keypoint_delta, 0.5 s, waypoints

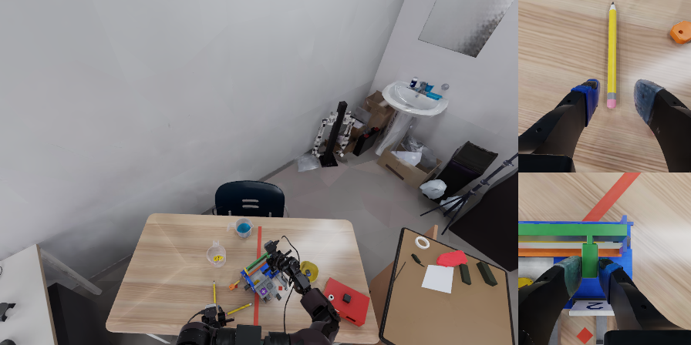R 61 1119 453, -38 79 48, 78 -1 62, 12. L -187 1194 260, -14 57 81, 98 -1 18, 28. Camera 1238, 1 74 67, 100 -1 0

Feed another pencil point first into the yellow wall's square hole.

R500501500509499508491500492 L497532506495502498504501500
